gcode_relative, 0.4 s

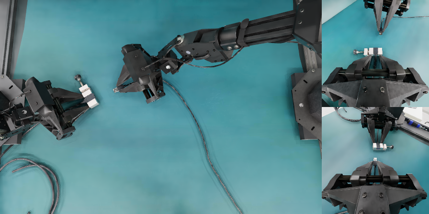R 60 100 41, -27 78 -56, 89 42 15, 13. L 23 216 19, 40 -70 -59, -87 -49 0, 29. Camera -128 -2 674, 20 0 -98, -2 -100 0

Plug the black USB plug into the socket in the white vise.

T1 G91 G1 X0.5 Y15.3 Z-2.4 A-0.3 B-0.7 C2.6 S0.0
T2 G91 G1 X-0.1 Y-0.3 Z0.2 A0.0 B0.0 C0.0 S28.0
